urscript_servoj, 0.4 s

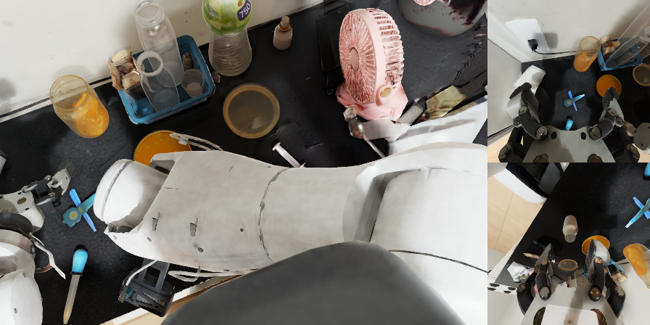R joints -113 110 133 -97 3 -48 13, 302 58 131, -1 1 -100, 71 71 0, 66. L joints 70 -54 -85 -135 56 24 -81, 457 234 200, 80 -15 -58, -16 -99 3, 120. Camera 185 -6 887, 23 -9 -97, -38 -93 0
servoj([-1.9807, 1.9170, 2.3180, -1.6876, 0.0512, -0.8367, 0.2279]) # right
rq_move(116) # right
servoj([1.2147, -0.9506, -1.4848, -2.3589, 0.9723, 0.4102, -1.4062]) # left
rq_move(0) # left

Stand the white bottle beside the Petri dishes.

servoj([-2.0470, 1.8778, 2.3480, -1.6881, 0.0546, -0.8162, 0.3230]) # right
rq_move(115) # right
